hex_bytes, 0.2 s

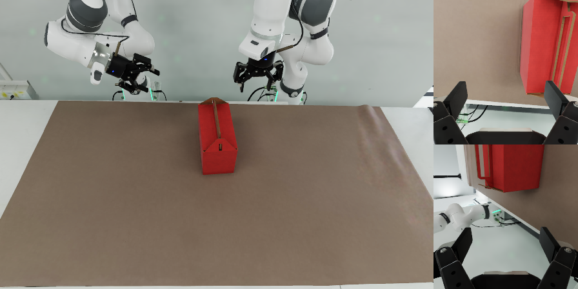R -204 627 748, 81 58 10, -57 82 -7, 88. L 151 566 654, 0 100 0, -99 0 -12, 88. Camera 891, 3 80 60, 100 -4 0

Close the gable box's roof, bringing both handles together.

done
